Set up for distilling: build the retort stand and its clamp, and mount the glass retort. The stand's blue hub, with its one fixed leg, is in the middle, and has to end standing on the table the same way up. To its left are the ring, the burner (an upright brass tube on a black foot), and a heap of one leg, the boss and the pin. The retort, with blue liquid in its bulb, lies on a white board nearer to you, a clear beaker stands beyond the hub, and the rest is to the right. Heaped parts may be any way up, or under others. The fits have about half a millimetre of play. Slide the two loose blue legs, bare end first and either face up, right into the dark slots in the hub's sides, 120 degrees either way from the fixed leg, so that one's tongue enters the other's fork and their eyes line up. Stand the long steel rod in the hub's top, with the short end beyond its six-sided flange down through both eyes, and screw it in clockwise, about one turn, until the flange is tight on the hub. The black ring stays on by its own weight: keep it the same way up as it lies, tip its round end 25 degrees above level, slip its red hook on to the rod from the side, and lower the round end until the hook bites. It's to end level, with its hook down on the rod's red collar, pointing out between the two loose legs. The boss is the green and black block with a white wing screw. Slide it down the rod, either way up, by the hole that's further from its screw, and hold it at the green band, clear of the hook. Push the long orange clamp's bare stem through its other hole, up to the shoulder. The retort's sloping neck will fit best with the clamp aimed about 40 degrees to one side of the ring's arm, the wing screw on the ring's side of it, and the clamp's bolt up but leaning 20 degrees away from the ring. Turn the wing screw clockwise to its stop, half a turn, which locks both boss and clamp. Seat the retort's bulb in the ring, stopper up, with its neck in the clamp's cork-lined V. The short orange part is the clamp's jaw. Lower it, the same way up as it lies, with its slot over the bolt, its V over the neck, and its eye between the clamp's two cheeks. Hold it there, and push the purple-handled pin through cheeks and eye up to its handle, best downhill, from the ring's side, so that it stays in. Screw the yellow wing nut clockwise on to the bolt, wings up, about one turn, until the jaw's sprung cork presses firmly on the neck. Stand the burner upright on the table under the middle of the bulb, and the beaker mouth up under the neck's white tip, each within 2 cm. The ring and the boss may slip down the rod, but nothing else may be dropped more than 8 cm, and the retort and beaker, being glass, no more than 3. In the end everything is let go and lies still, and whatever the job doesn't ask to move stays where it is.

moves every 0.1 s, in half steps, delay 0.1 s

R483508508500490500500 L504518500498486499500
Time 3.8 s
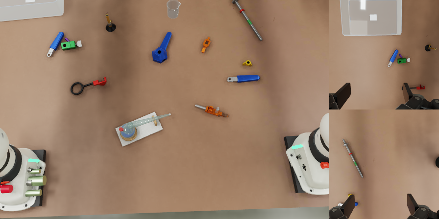C570 R635664450502600502600498504089e629600331 L354654430506600501599494512088e360601310

R466516516497480501500 L509538501498474496500
R441526529497466501500 L512554503494462494500
R428534539497456501500 L517564506494454494500
R441526541497464501500 L519550507497464493500
R439526544497462501500 L521550508497462493500
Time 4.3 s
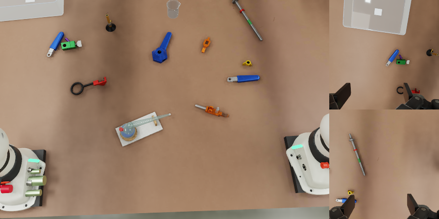C570 R627668452502600500598498519089e627601334 L355662430507600498596494529088e360601310

R437524547498458503500 L523550508497458493500
R451516540498466503500 L522538507499466494500
R443520542497464505500 L523544508499464494500
R434524544497460505500 L525548509498460496500
R444518536498466506500 L523540508498466496500
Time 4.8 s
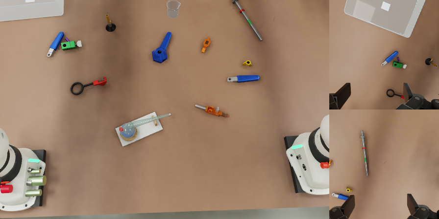C570 R616674457502600498591499541089e624604341 L357671430510599496587493549088e360601311

R435524535497464505500 L523544508498464496500
R430528536496460507500 L525548509496460495500
R439522532497466508500 L522540509498466496500
R433528531497464508500 L522546509498464496500
R429530530496460507500 L524548511498460496500
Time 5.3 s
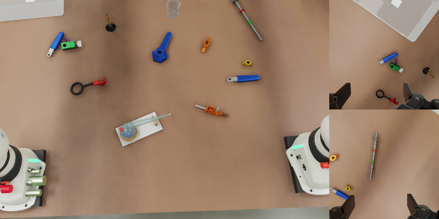C570 R605680462502600496580501561089e621608347 L359680430512599495574495567088e360601313

R437524529497464508500 L523540508498466496500
R430528529497462508500 L525544509496462495500
R426532527496460510500 L525548509495460497500
R437526524497466508500 L522540509497466498500
R433530524496464510500 L524544511497464498500
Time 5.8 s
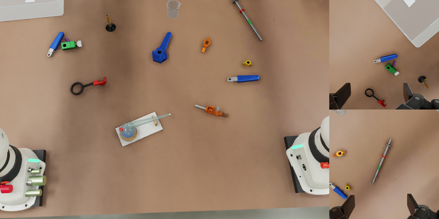C570 R592686464500600494563505577089e617613353 L361688431514599494557497582088e360602315

R427534522496460510500 L524548511497460498500
R435528520496466510500 L522540509497464498500
R429532519496464510500 L522544509496464500500
R424536518495460511500 L524546511496460500500
R435530516496466510500 L521540511497466498500
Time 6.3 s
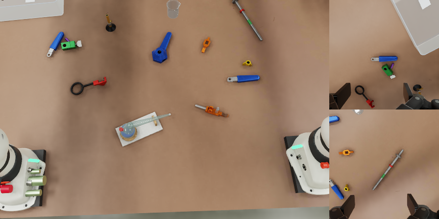C570 R580694466499600491544509589089e614618358 L363697431515599492538502593088e360603318

R430534513495464511500 L524544511496464500500
R426538512495462511500 L521546511496460500500
R434530510495466511500 L521540511496464500500
R429536507495464511500 L521544511496462500500
R426538505494460513500 L521546511494460501500
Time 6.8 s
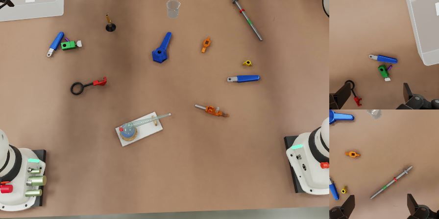C570 R569701466498599488525512596089e610623363 L365705432516598491518506598088e361604321

R436532504495466511500 L520540510497466501500
R431536504495464511500 L521544511494464501468
R429540500494462513500 L521546511494460501468
R438532501495466511500 L520540510494464501471
R435536499494464513467 L520542510494464501481
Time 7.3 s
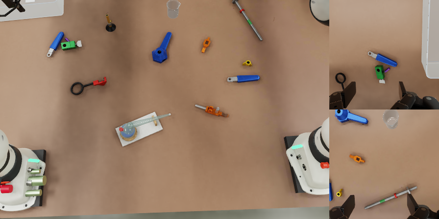C570 R557709465496599484502516599089e606629367 L367713432517598490496511599075e361606325

R431540497496462514467 L519546512494462501491
R439534495495466511471 L517540511496466502500
R436540493494464513481 L517544511496462502500
R432542492496462514491 L519546512495460504500
R440536493497466512500 L517540511495464504500
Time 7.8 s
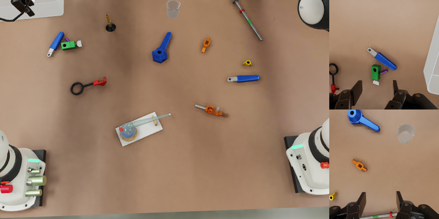C570 R543718462493598480478518596056e602637370 L370722433518598488473516595056e362608330

R438540489496464514500 L517544511495462504500
R434544489496462514500 L516546512494460506500
R443536492496466514500 L514540511495466504500
R441542489496464514500 L514542511495464504500
R439544485496462514500 L515544514494460506500
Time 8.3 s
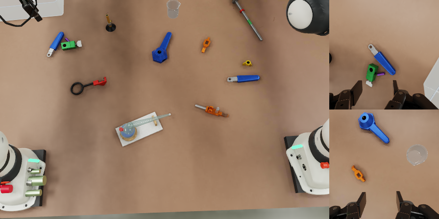C570 R533726458491597475458519589056e598644372 L372730433517598487454520587056e362611333

R448538486496466514500 L513538513495464504500
R445542482498464515500 L515542514494464506500
R442544480498462515500 L515544517494462506500
R449538484498466515500 L514540519494466506500
R444544481498466515500 L516542520494462506500
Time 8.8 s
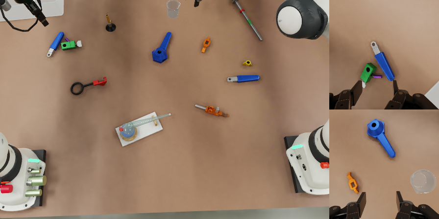C570 R521736452489595470437517575056e594652373 L374739433517597485435523572056e364614338

R443548478498462518500 L517546522493460507500
R452542482498468515500 L514540523496464507500
R450546478499466516500 L514542523495464508500
R450546475498464518500 L515544521495462508500
R456540479499468516500 L513538520495466508500
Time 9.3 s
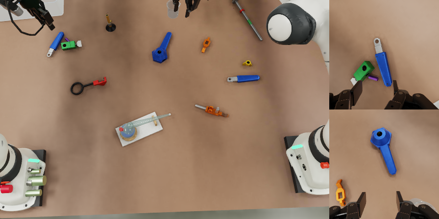C570 R511745445487593464421512560056e590661374 L375747433517597483420523555056e365618343

R459538483499470516500 L512536522496468507500
R464532486500474514500 L512532522496472507500
R469528490501476513500 L509526523497474505500
R475522491501480510500 L510522521498478506500
R481516497502484508500 L509516520500482504500
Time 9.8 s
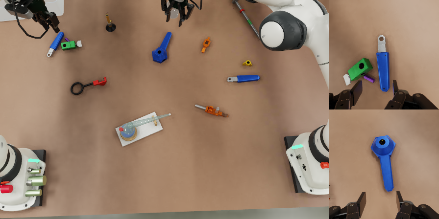C570 R504753439485591460412506546056e586667373 L377754433516597482411522539056e367621346

R484512499502486508500 L507510519501488503500
R488510500500488507500 L505504518502492501500
R489508498501488506500 L504500519503494502500e523508505
R489508498501488506500 L504500517e524506503
R489508498501488506500 L505498518
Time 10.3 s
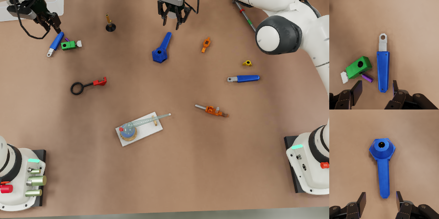C570 R501755438484590459409503541056e585671373 L377755434516597481409522534056e368623348

R490506496500490504500 L508500514
R494504501501492503500 L504500512
R498502503502494501500 L501502510
R500500507e497514498 L498502506
R503498507e498508499
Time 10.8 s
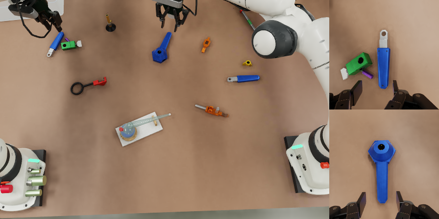C570 R499757436484589458407501537056e583675372 L378755436516597483408521533056e371623348

R503496507e500504500
R503496507e502502501
R502496504e502500501
Re502496501
Re503492502
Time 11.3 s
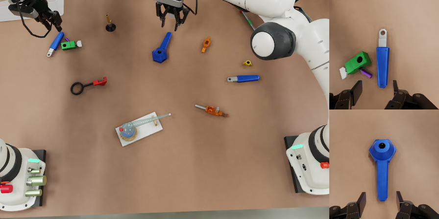C570 R499757437485590459407501536056e583677371 L378756436516597483408520533056e371623348

hold
hold
hold
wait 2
R499508497500502500493 L501504498502502511500
R499516494500502500493 L503508499505504522500
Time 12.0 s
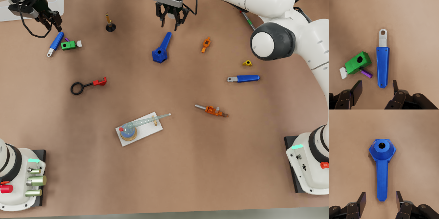C570 R499757437485590459406500535055e583678371 L378756436515597483408520533056e371623348

R498524492500502500495 L502512497506504535500
R498528489 L503516492506502542500
R499528490 L499514490504500531500e558502487
R501526491 L495510490503498521500e547504490
R502524494e512474508 L484506492501498513500
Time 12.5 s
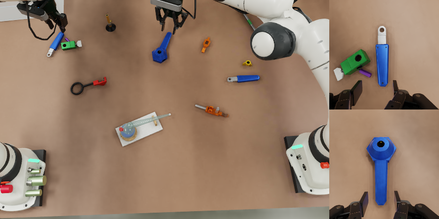C570 R498761436485590459407500535049e583678371 L380757437499599487407504537056e378624347

R500522496 L485504493501496506500
R502520497e512476508 L486504491
R501520498e510478506 L489504491e520502494
R501522498 L495504492e526504493
R501524498e510482506 L502502494
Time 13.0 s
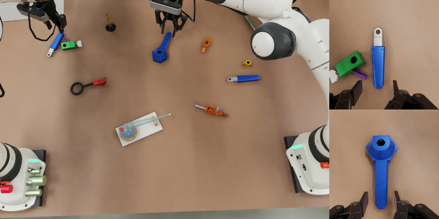C570 R498764434485590458406501535049e583678372 L378757437496599487407501536056e381624346

R501520498e510482506 L507502497
R500514500e510480506 L504502498
R502508501
R501504503e510478506 L494500501
R501504503
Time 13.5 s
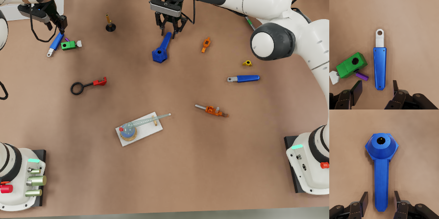C570 R498767434485590458406501535049e583678372 L379758436495599487407500536056e384624345

R501504503e510478506
R500504500501502503460e510478506
R501502498499502502460e508478505
R503496495500500500460
R503490495500500500466
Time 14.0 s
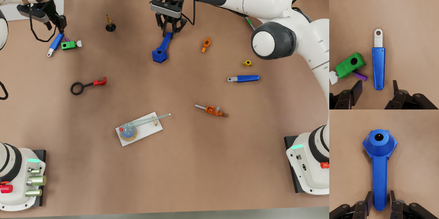C570 R498769435484590459407500537035e584678372 L378758436496599487407500536056e384624345

R503490495500500500476
R503490495498500499477e502488501
R503492495498500499477e500496500
R499492497497500501476
R499492497
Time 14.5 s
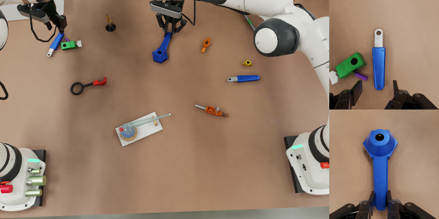C570 R498768434484590460407500536024e584675373 L378758436496599487407500536056e384625345

R498492499
R498492499
R498492499
R498492499
R497492501
R496494500
R496496500
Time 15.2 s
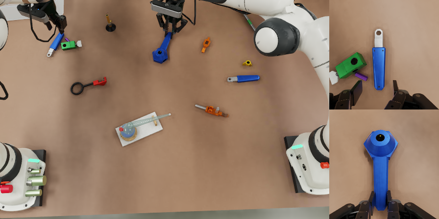C570 R499768434484590459407500536024e585675373 L378758436496599487407500536056e384625345

R494498501
R494498501
R494500501
R496502502
R496504502
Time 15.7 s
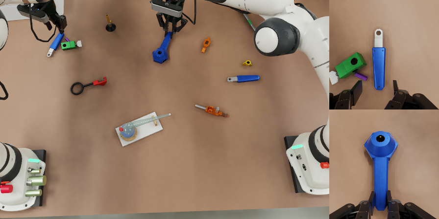C570 R499767434484590458407500536024e585675373 L378758436496599487407500536056e384625345

R496504502
R496504502
R496504502
R496506502
R497506501
R499506502
R499506502
R499506502
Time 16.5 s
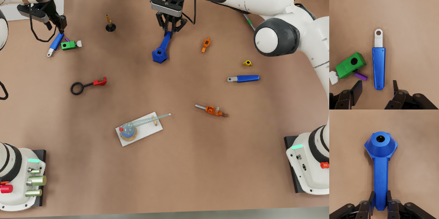C570 R498766434484589458407500536024e585675373 L378758436496599487407500536056e384625345

R499506502
R499506502
R499506502
R499504502
R499504502
R503496499501504498490 L496508488500500500477
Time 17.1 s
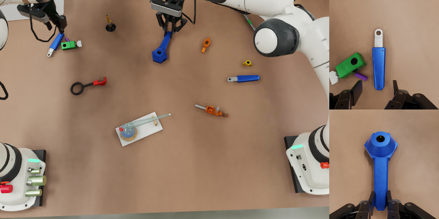C570 R498767434483589458407500536024e584676373 L378758436496599487407500536056e384625345

R505488496500508500490 L492516476500500500477
R511488490500520500490 L486524465500498500481
R516486482500530500490 L484530459500498500491e513494487
R528484471498540499490 L489522469e517494487
R541480457498544496490 L493512481
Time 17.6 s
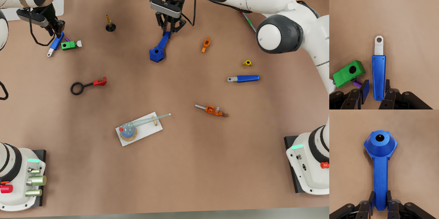C570 R496768435478589461410497544024e587671373 L377761431496599485406501534033e385625345

R549478446496546495490 L500504493506504502500
R554478437494548494490 L501502498506506502500
R554480430494546494490 L500506500506506499500
R552482429495542492490 L499510497e520504494
R549486434497534493490 L498512496e523508498
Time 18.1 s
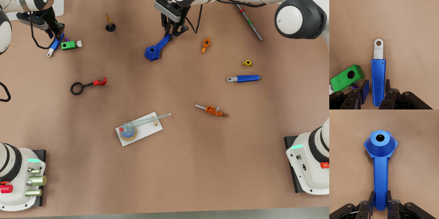C570 R498768432467589468426497567024e594656375 L376762430496599486406501535033e387625344

R545488441497526493490 L497514498
R540488452499516494490 L500518500
R538486463499508494490 L499520502
R535486468498504496490 L497520501
R533486471 L496518502
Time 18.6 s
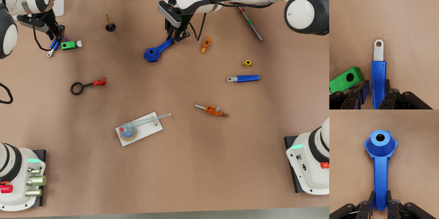C570 R500768428464589472435498576024e596648373 L376764429496599486406501535033e390626344

R532488473 L499518502e518514505
R531486474 L499518502e521516504
R529488476 L501518503
R525490476 L499518502
R517494473 L500514504
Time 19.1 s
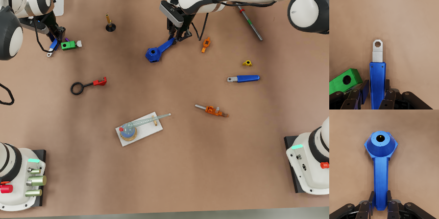C570 R503767428464589472436499577024e598645373 L376767429497599486406502535033e392627345

R507502474 L497510505
R501506479 L498506506
R496510488 L498504506
R496510495 L501504506
R497510501 L501504506
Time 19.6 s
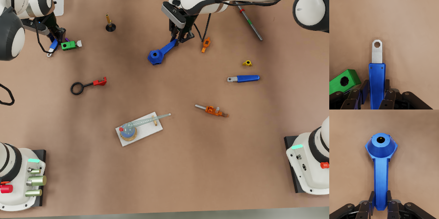C570 R504765424465589471436500577024e599642371 L376768429496599486406501535033e392628345

R497510501 L500504504502500501467
R497510501 L500502504502500501467
R497510501 L501502503501500503471
R497510501 L501502503499500502474
R497510501 L501502503500500500474
